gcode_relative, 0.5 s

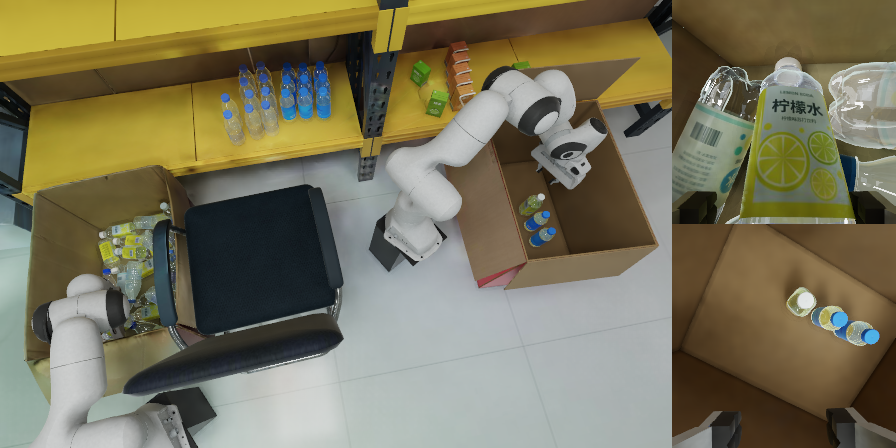R -204 -1091 393, -2 18 -98, -100 4 3, 49. L 464 549 97, -22 30 -93, 91 -28 -31, 73. Camera -223 -28 1734, 26 -22 -94, -63 -77 0

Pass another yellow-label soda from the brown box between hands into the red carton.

T1 G91 G1 X3.5 Y4.3 Z7.0 A0.9 B-0.3 C0.6 S48.7
T2 G91 G1 X-0.1 Y-0.3 Z-1.4 A0.0 B0.0 C0.0 S73.8
